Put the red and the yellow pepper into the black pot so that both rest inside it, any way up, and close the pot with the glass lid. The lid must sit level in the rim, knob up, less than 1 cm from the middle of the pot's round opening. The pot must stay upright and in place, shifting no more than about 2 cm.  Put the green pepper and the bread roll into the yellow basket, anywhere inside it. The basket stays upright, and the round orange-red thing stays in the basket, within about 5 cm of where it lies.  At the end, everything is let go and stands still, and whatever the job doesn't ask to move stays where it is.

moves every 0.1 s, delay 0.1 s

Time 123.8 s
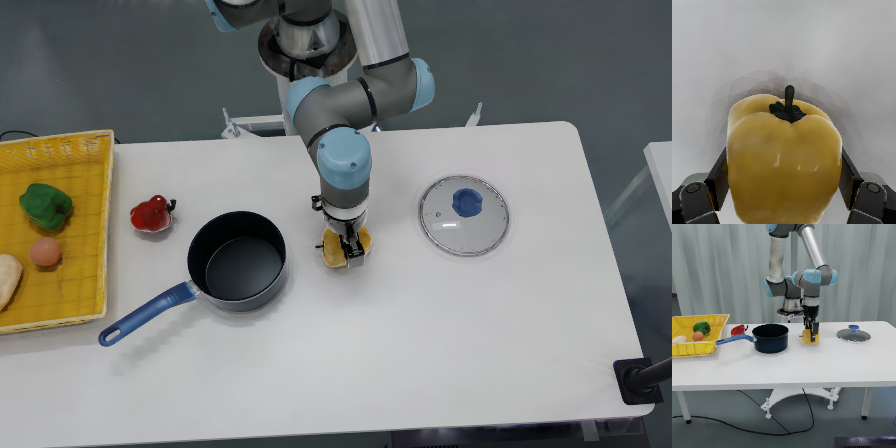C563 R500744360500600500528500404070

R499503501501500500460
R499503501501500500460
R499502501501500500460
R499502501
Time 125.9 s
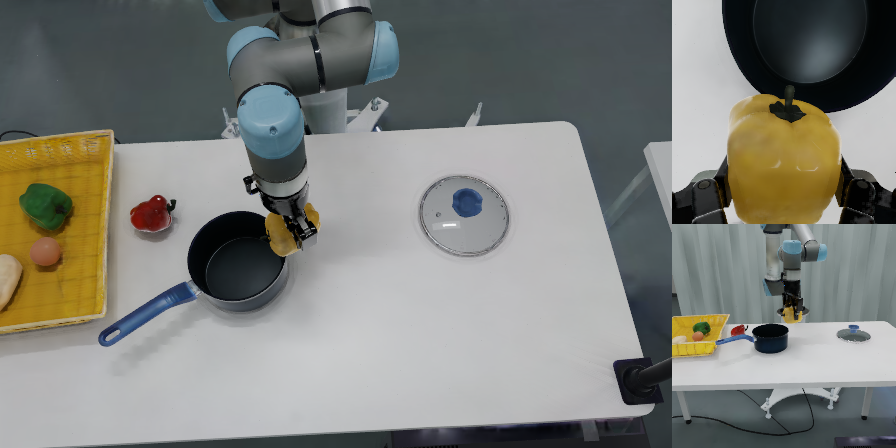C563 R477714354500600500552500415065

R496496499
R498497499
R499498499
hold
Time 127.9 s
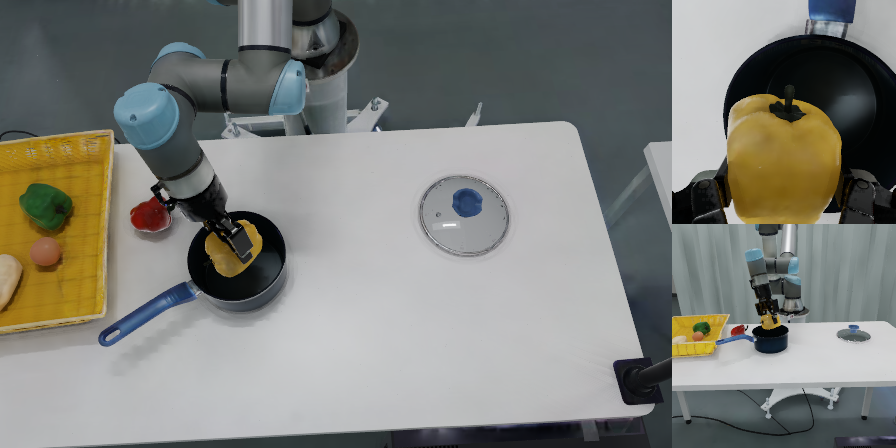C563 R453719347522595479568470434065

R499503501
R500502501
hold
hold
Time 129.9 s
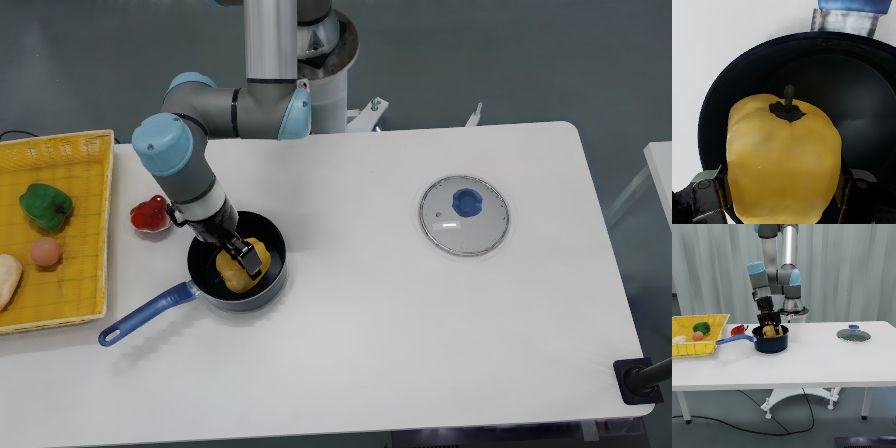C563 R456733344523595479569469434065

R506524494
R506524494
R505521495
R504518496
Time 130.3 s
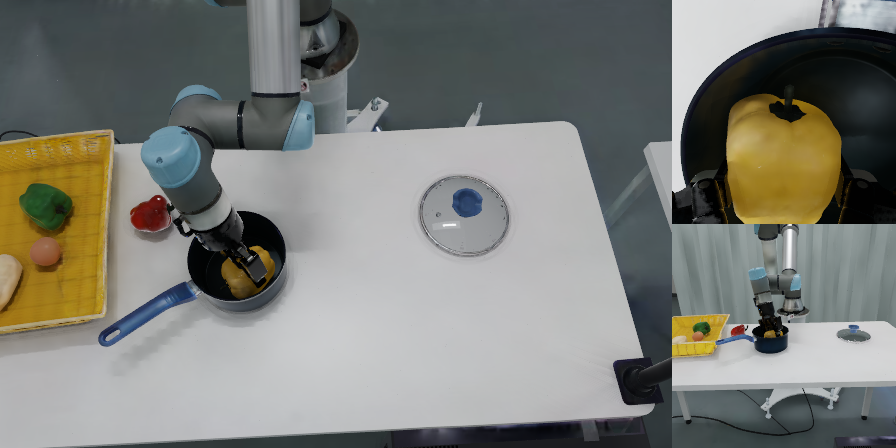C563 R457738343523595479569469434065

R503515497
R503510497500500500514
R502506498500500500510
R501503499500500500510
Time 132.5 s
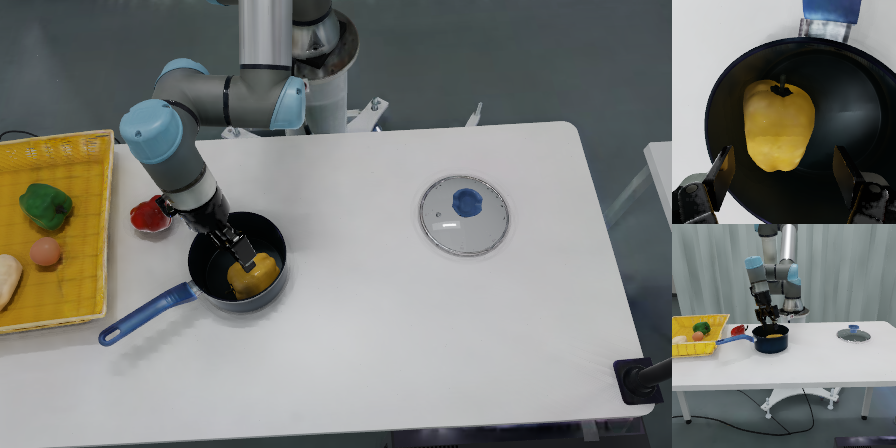C563 R452725347522595479568469434075

R463459525500503500514
R473471518500502500514
R483481512500501500513
R490489507
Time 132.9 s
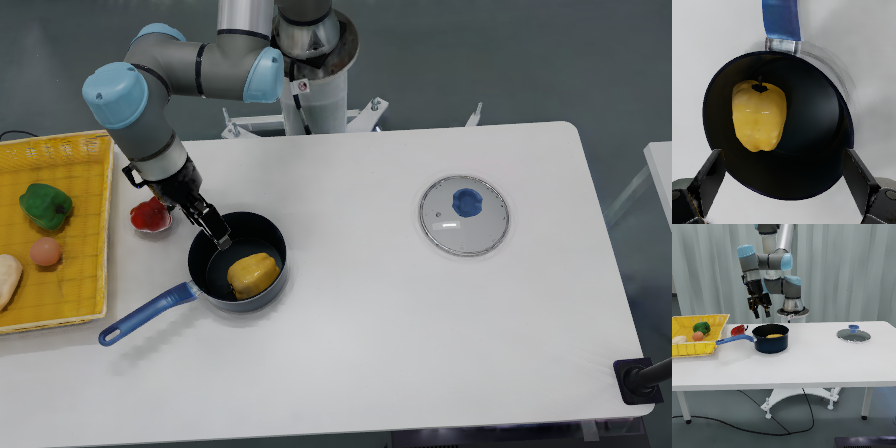C563 R443715352522595479567469432088

R495494504
R497497502
R499498501
R499498501
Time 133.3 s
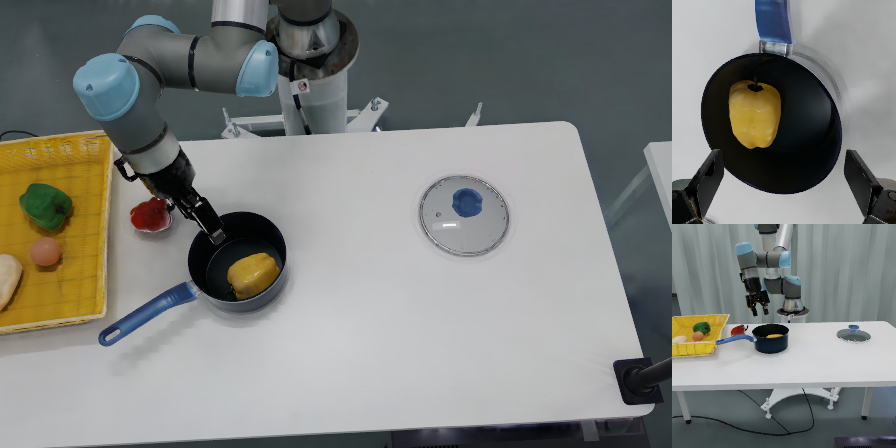C563 R442713353522595479567469432088

hold
hold
hold
hold
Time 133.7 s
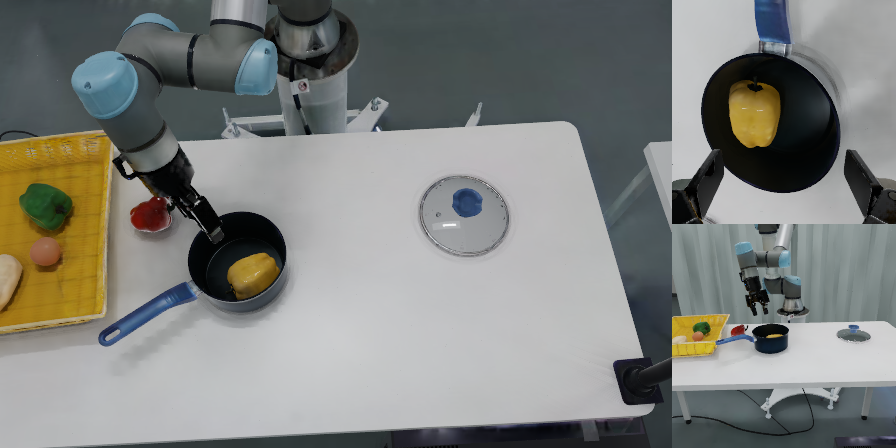C563 R441712353522595478567469432088

hold
R479514510505507503500
R432542537515522510500
R389567569526536516500
R400562565524533515500
R424547553518525511500
R437538550516521510500
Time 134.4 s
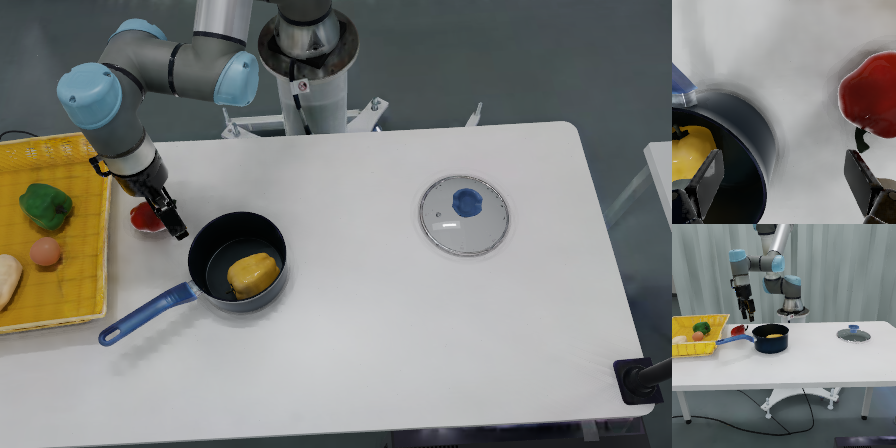C563 R422724364508599489552487416088

R459525534511514507500
R472518524508510505500
R484511515505506503500
R492507508502503501500
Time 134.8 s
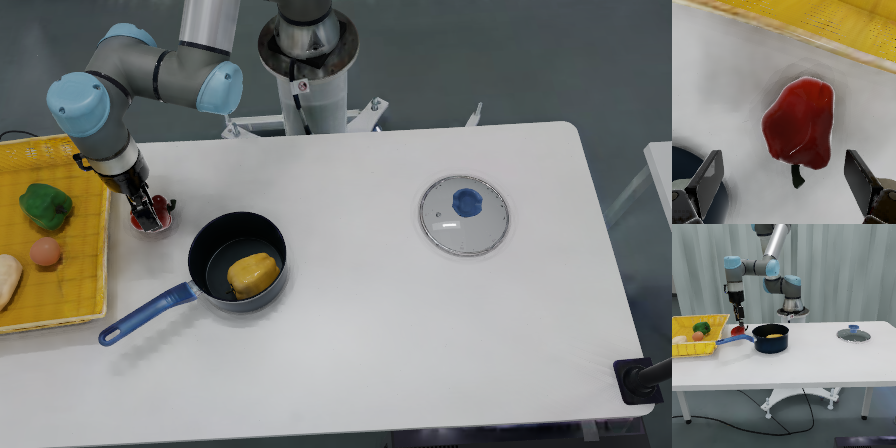C563 R410730372501600499541498409088

R496504505
R498503503
R499502502
hold
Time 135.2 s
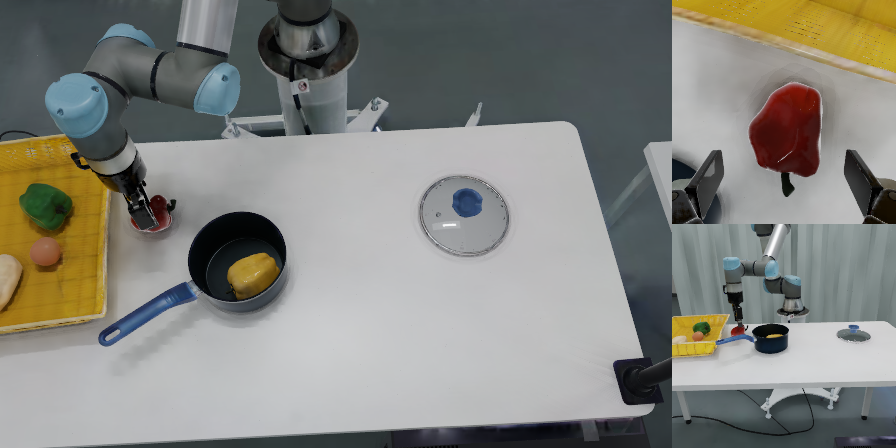C563 R408731374500600500539500408088

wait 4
R501506499
R501512499
R501518499
R501521499
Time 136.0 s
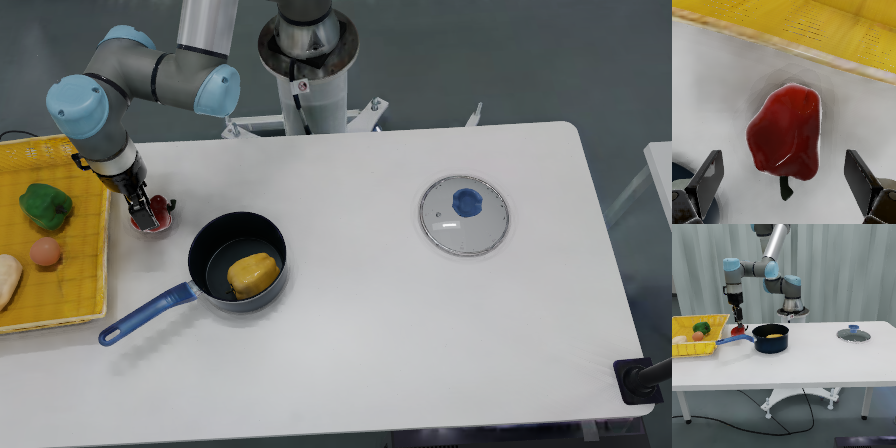C563 R408733374500600500539500408088

R501523500
R501524500
R501525500
R501521500
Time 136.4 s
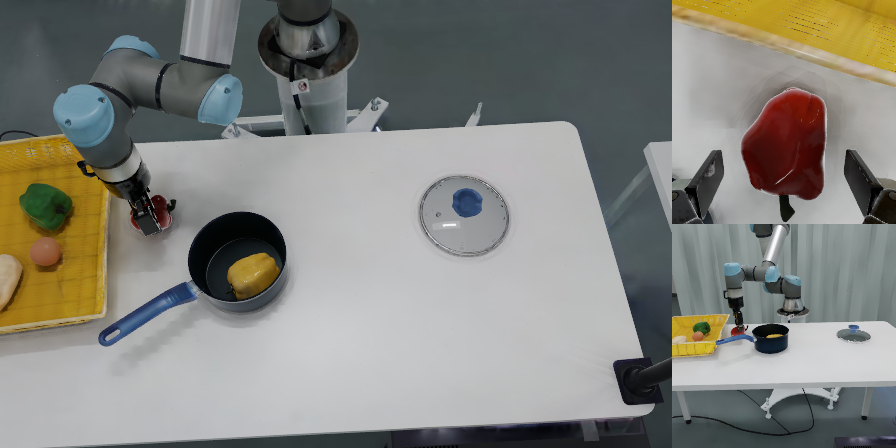C563 R408738374500600500539500408088

R500519500
R500517499
R500512499501500500460
R500508500501500500460
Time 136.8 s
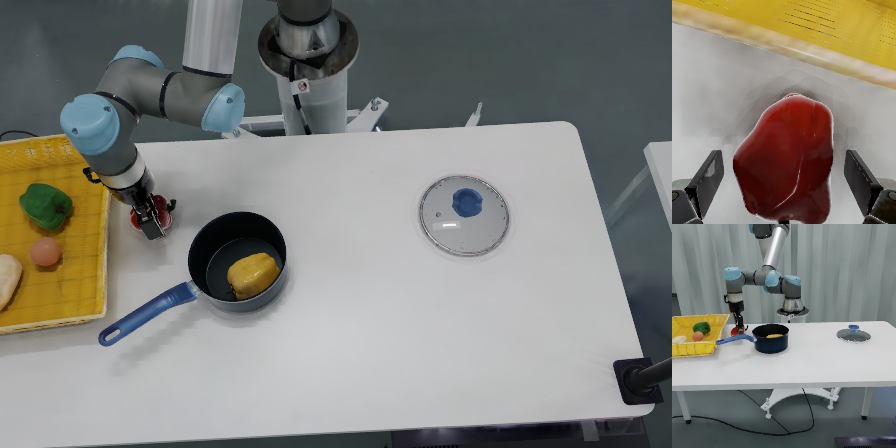C563 R408743374500600500539500408088

R501505500500500500460
R500502500
R500501499500500500460
R501501500500500500460
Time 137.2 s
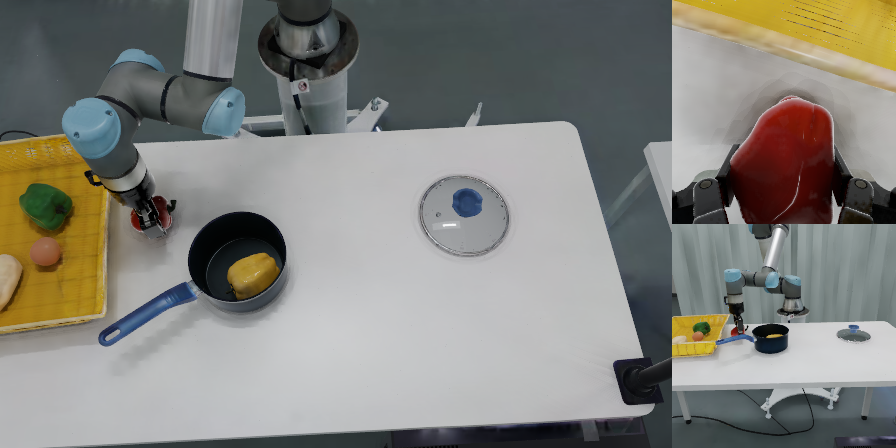C563 R408744374500600500539500408064

R501501500500500500460
R501501500500500500460
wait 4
R501488501
R501474501
R514458492501506500490
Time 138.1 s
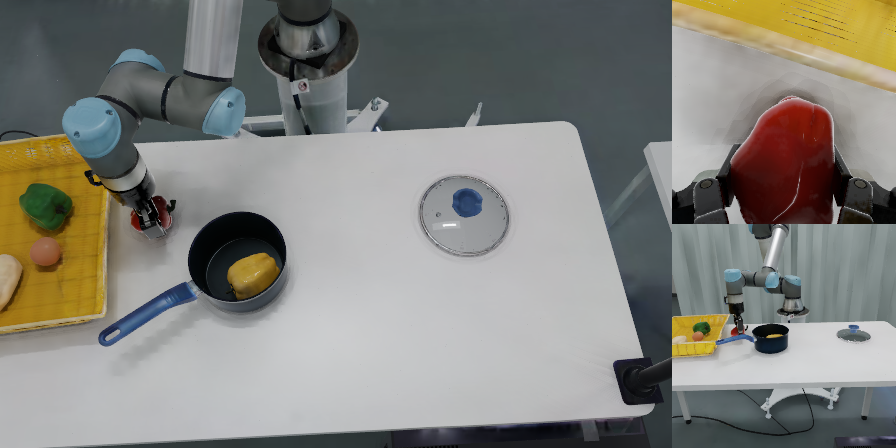C563 R408744374500600500539500408064

R527444481500512500490
R540436471500518500490
R549433465500522500490
R540447471500518500490
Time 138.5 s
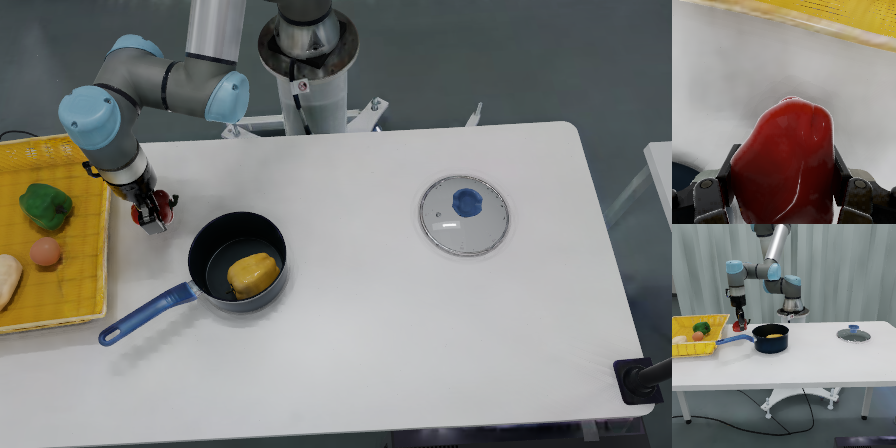C563 R413733371500600500531500405064

R537454474500516500490
R533460477500515500490
R524471483500511501490
R517479489500507501490
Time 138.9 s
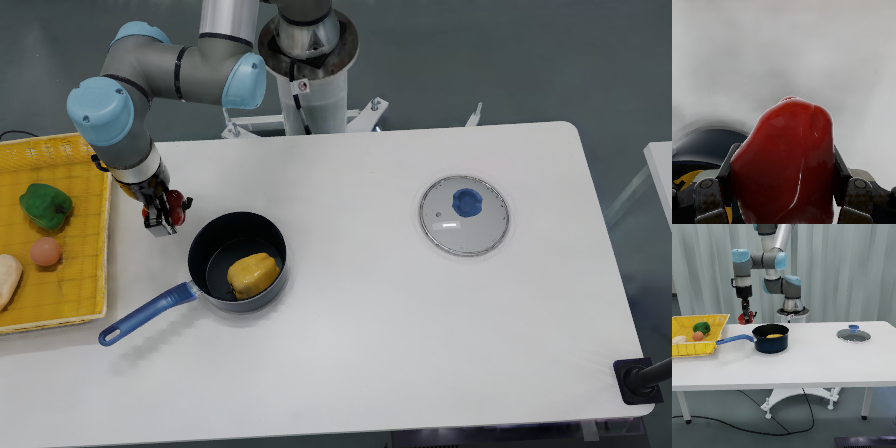C563 R423721364500600501517500401064

R510487493500504501490
R505492497
R503495498
R501497499
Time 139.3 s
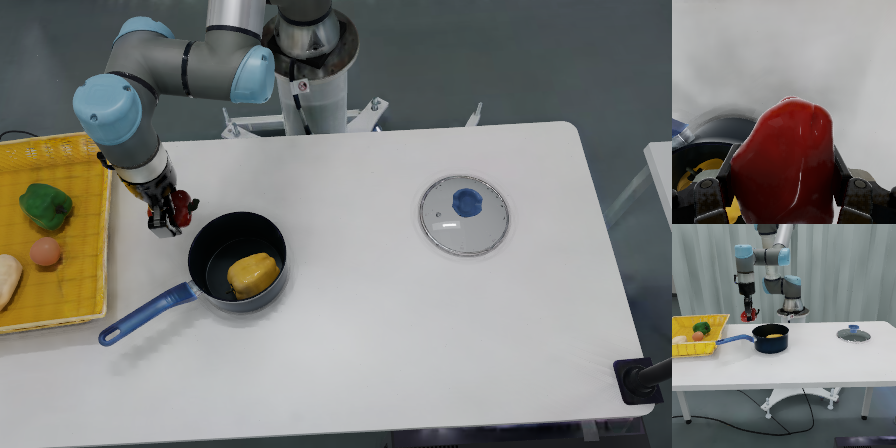C563 R426718362500600501512501401064

R501498499
hold
hold
hold
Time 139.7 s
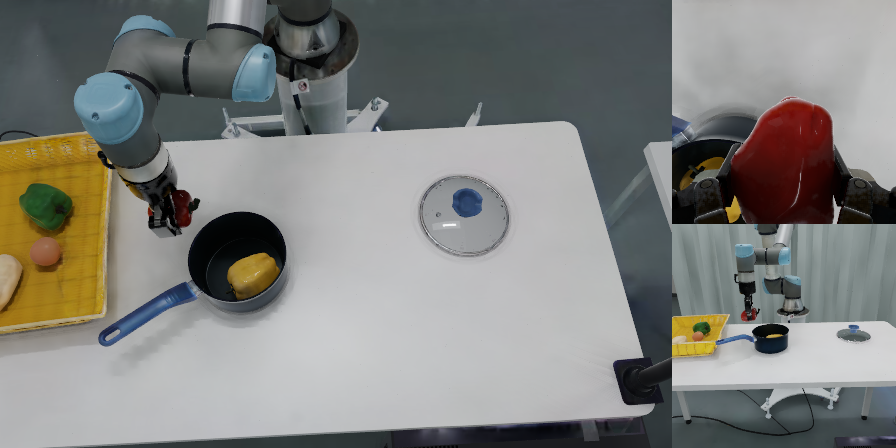C563 R426717362499600501512501401064

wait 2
R504501496500502500490
R517503487503506500490
R533506475506512501490
R548510466509517502490
R555512463510519503490
R550511468508517504490
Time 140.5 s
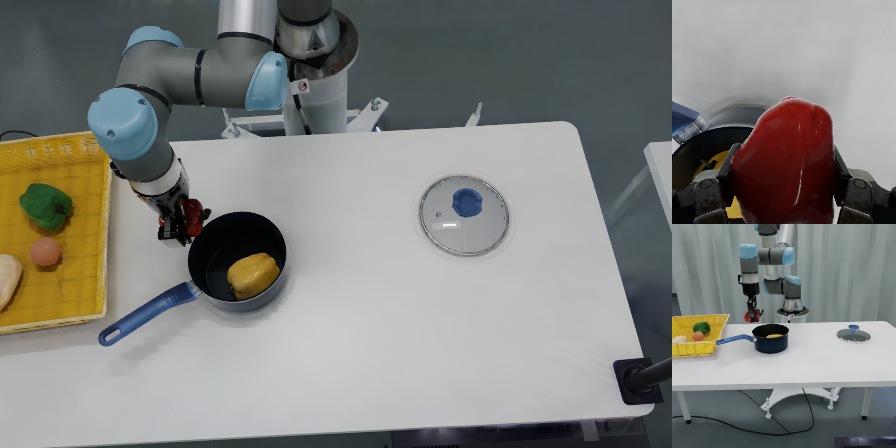C563 R433718357499600504504504400064

R537508477506512503490
R523506486504507502490
R513504493502504501490
R506503497
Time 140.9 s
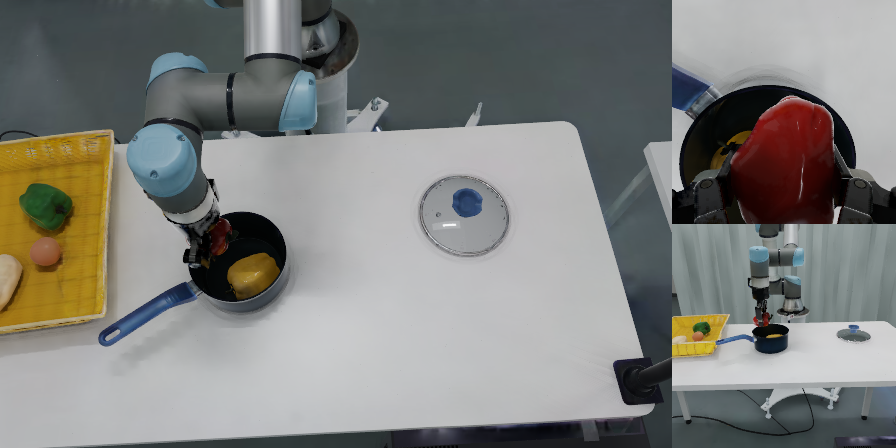C563 R443719351497599510492509401064

R503502499
R501502500
hold
hold
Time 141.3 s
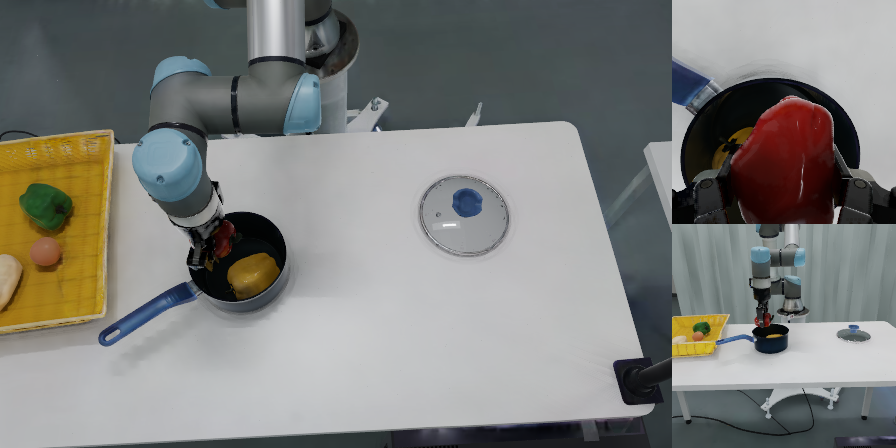C563 R444720351497599510491510401064

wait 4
R500506500
R500512500
R500518500
R500522500
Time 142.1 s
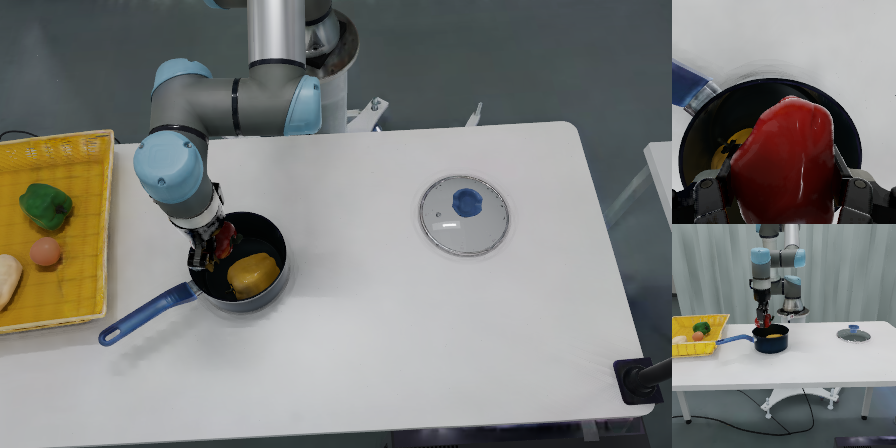C563 R444721351497599510491510401064

R500524500
R500524500
R500525500
R500520500
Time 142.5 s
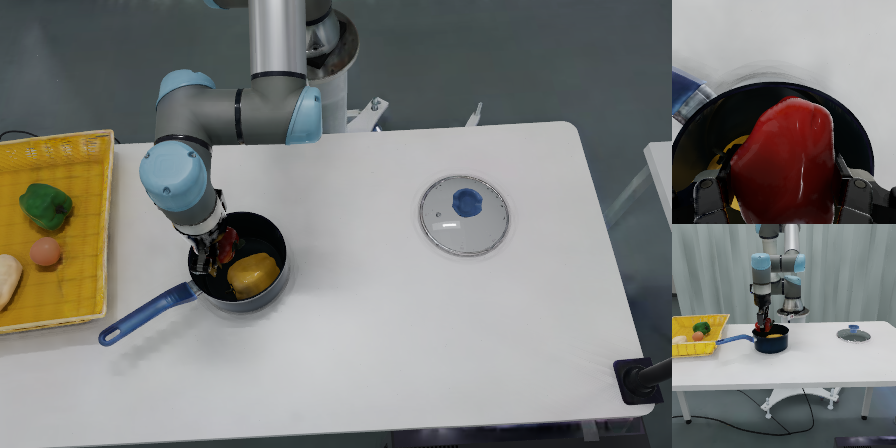C563 R444727351497599510491510401064

R500520500
R500520500
R500522501
R500523501
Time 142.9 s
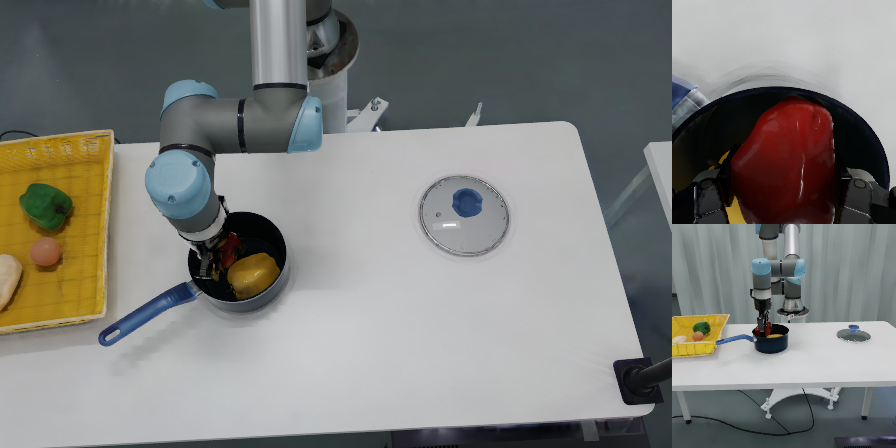C563 R444732351497599510491510401063

R500524501
R500525500
R500525500
R500520500
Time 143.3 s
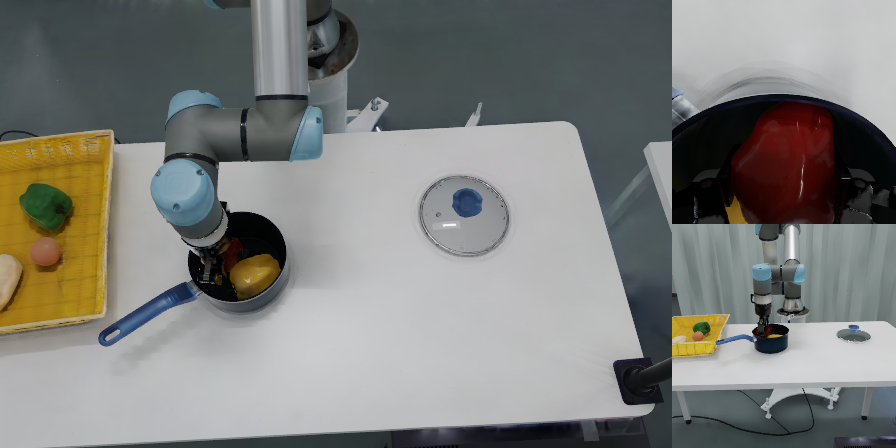C563 R444737351497599510491510401063

R500517500
R500513500
R500509500500500500514
R500506500500500500509
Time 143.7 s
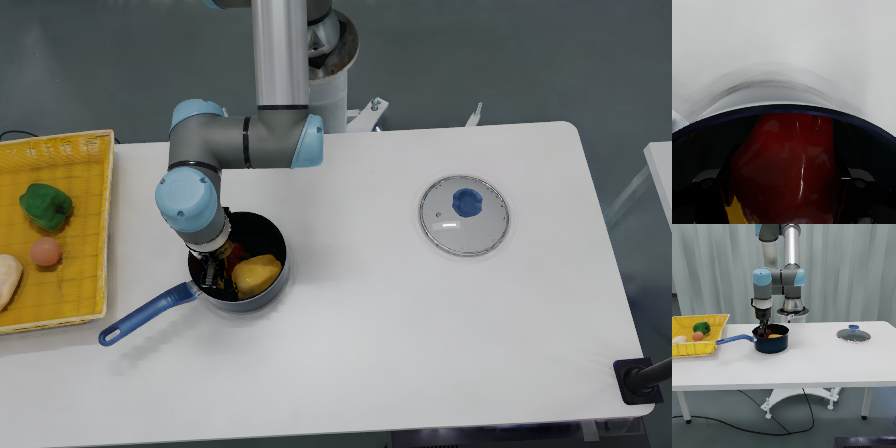C563 R444741351497599510491510401063

R499504500500500500509
R500502500500500500509
R500501500500500500506
hold
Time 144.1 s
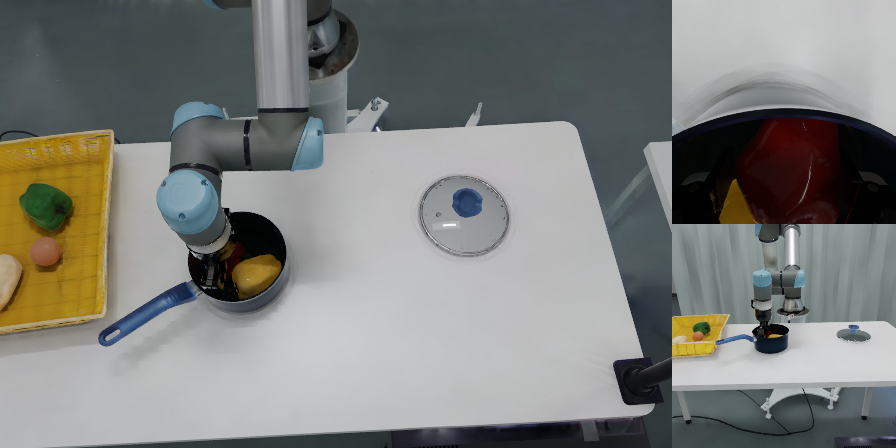C563 R444743351497599510491510401073

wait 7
R500489500
R500479500
R500460500
R500444499
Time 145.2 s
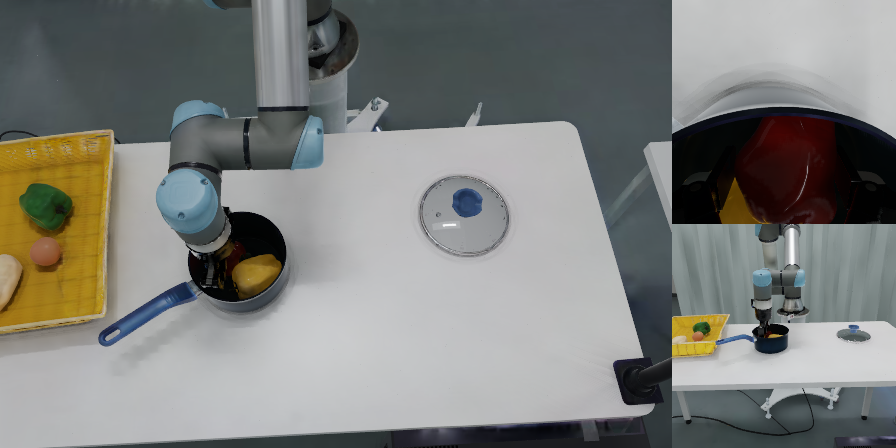C563 R444741351497599511491511401072

R510438501500503500500
R520436503500507500500
R528444505500509500517
R533453506500510500517
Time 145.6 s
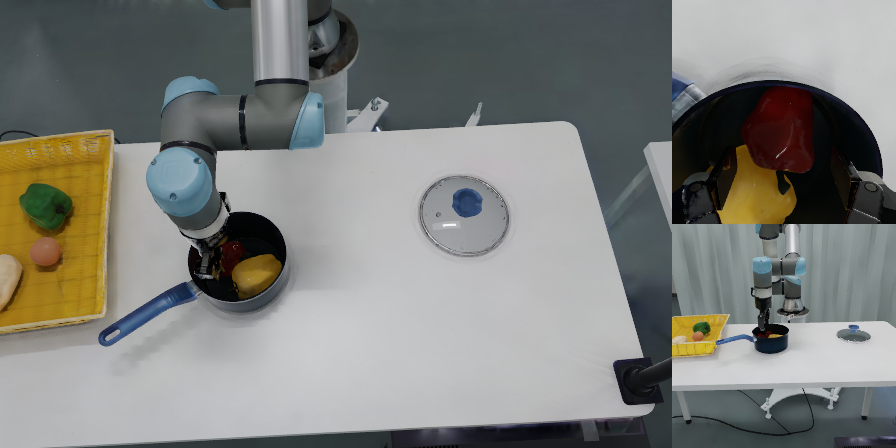C563 R446728351497599511489511401072

R526468505499508500517
R519480503499505500517
R511488502499503500500
R506494501
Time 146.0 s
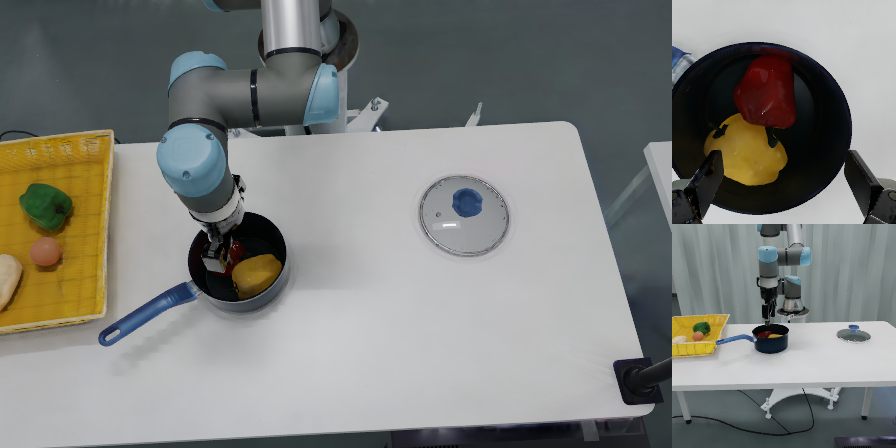C563 R452719353498599511482510402089

R503497501
R502498500
hold
hold
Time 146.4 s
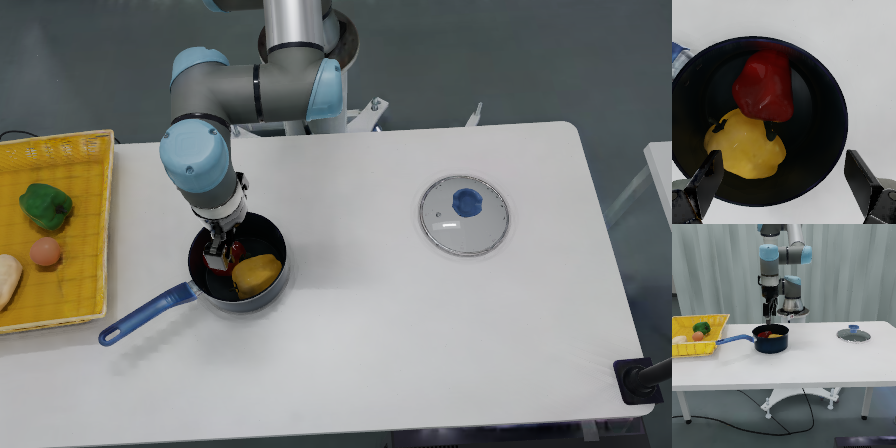C563 R453718353498599511481510402089

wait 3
R508502498
R532506494
R568511490498499501500
R610518490497498501500
R649526495496497501500
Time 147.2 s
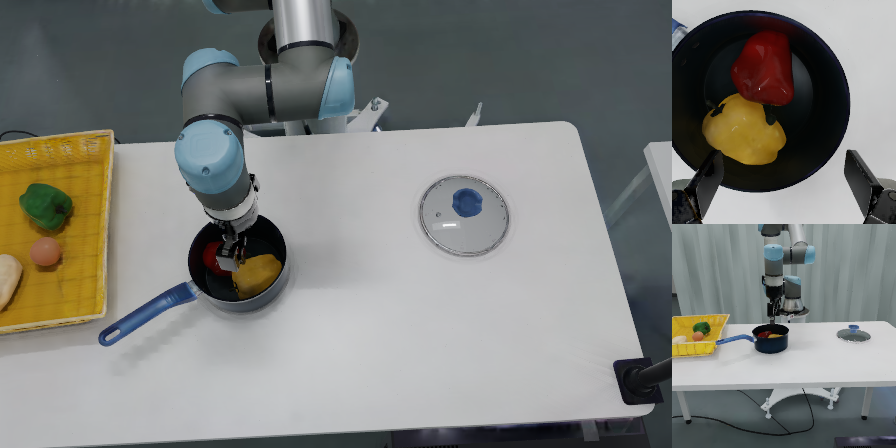C563 R460718352498599510481509402089

R626522499496498501500
R647525510496497500500
R608519512497498500500
R630522524496498499500
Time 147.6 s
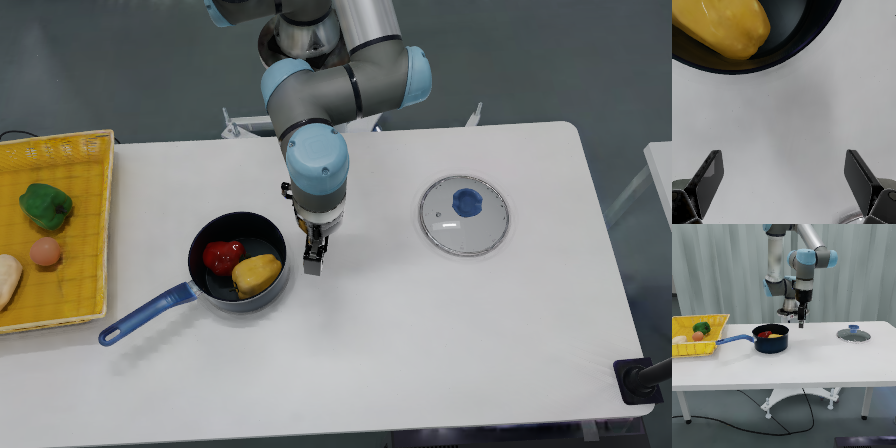C563 R493723352497600506483506402089

R598517522497498499500
R620520535497498499500
R632522549497498498500
R607518542497498499500
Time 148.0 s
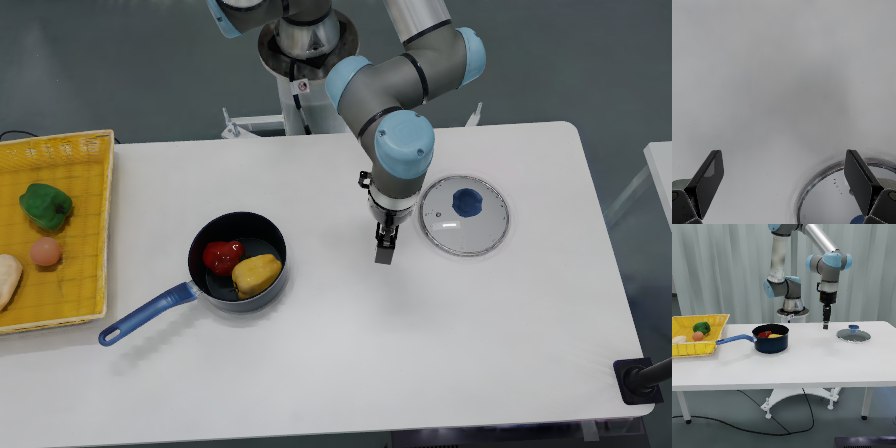C563 R521728358498600503485503401089

R608519551497498498500
R595517551498498498500
R577515545
R554511533
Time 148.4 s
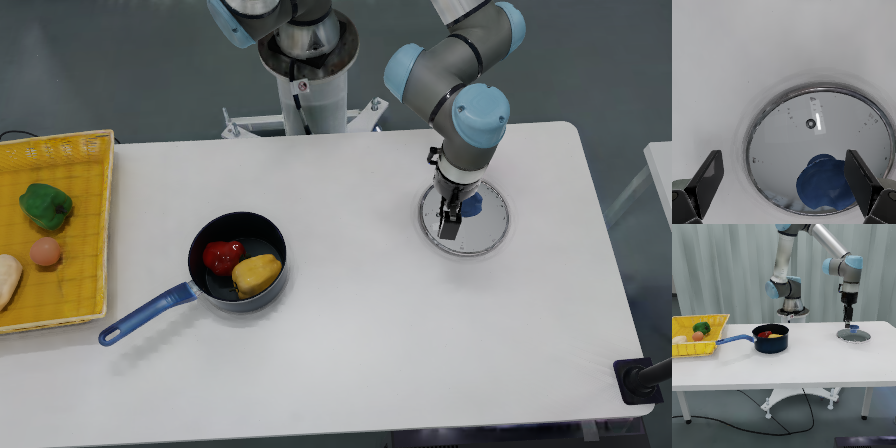C563 R547732371499600501487501401089

R532508521
R517505512
R508503506
R503503503
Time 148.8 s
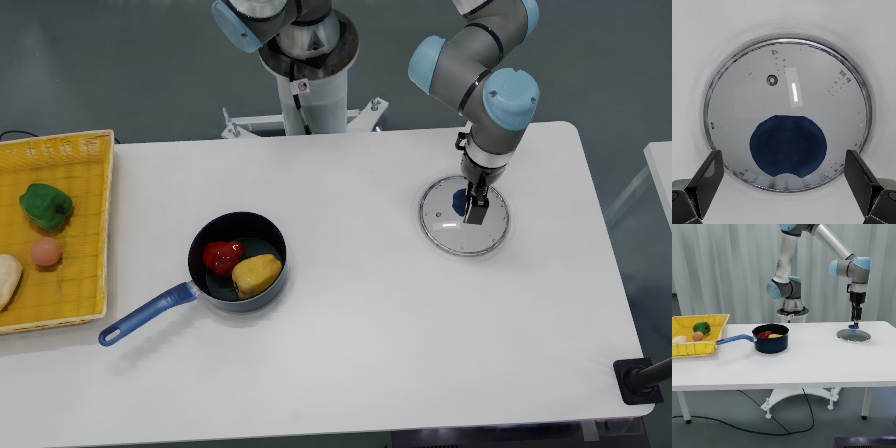C563 R557733377500600500488500401089

R501502502
R500502501
hold
hold
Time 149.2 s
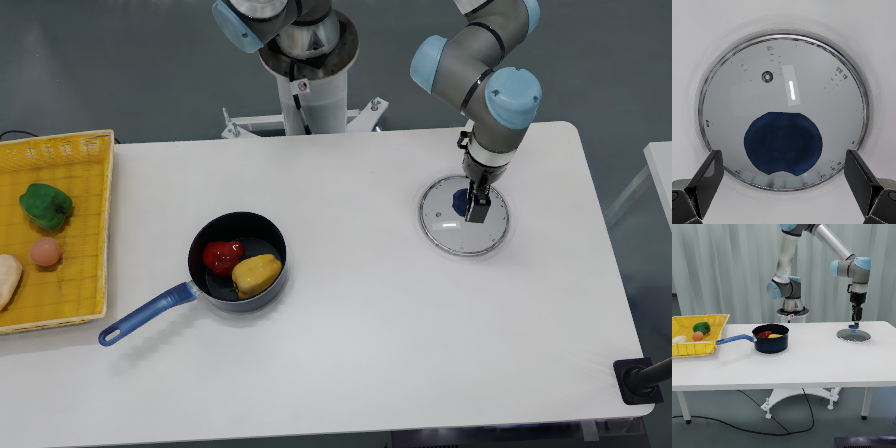C563 R558734378500600500488500401089

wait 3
R500506499
R500512499
R500517499
R500517499
R499517500
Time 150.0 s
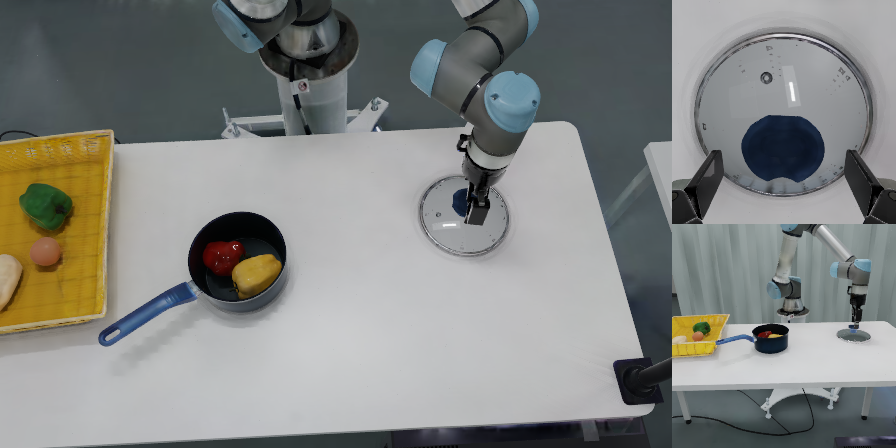C563 R558736378500600500488500401089

R499516500
R499512500500500500460
R499508500500500500460
R500505500500500500460
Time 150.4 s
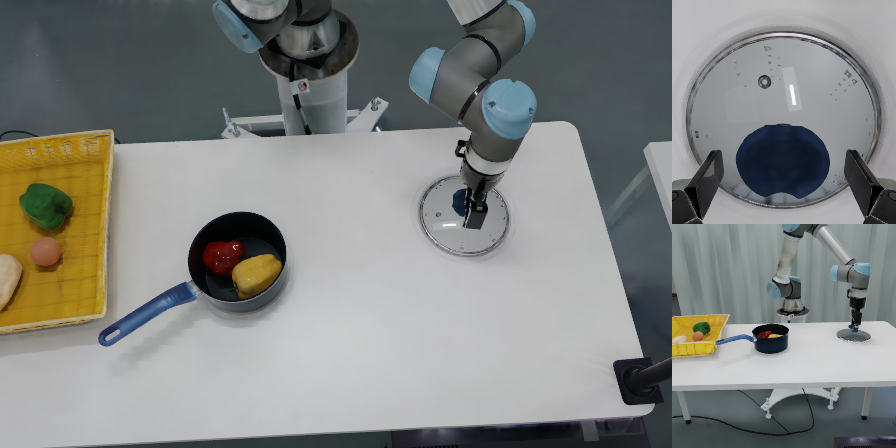C563 R558740378500600500488500401089

R500502500
R500501499500500500460
R499498500500500500460
R499497500500500500460
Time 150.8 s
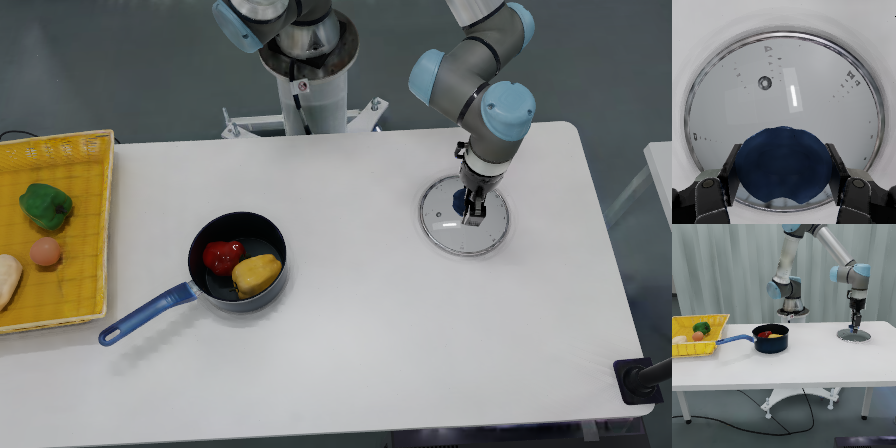C563 R558741378500600500488500401062

R499497500500500500460
R499497500
R499497500
R500498500
R500498500
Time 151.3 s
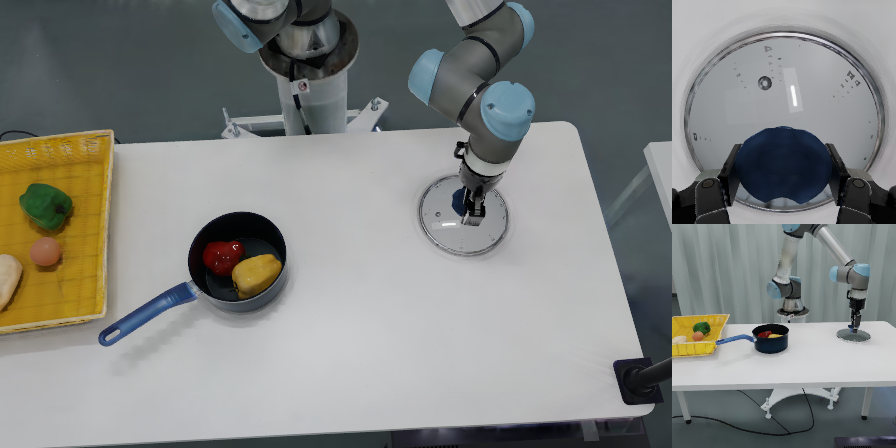C563 R557741378500600501488501401062

R501486500
R501473500
R485459496
R469449492499499500490
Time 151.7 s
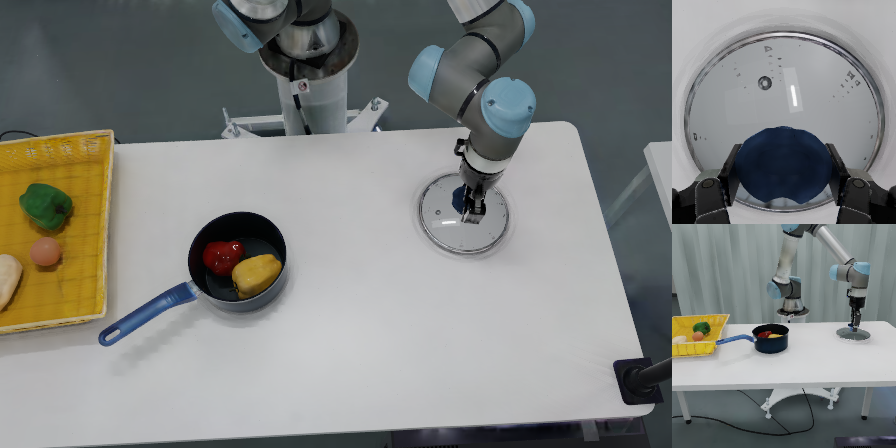C563 R557738378500600501488501401062

R452444488
R441441485500498500490
R434440483
R448455487
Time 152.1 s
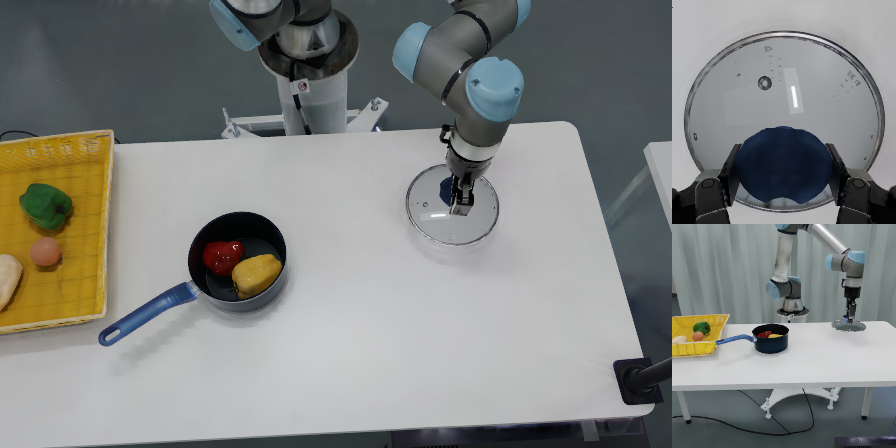C563 R548725375500600500489500401062

R446455487500498500490
R453460488
R455462488
R467472491
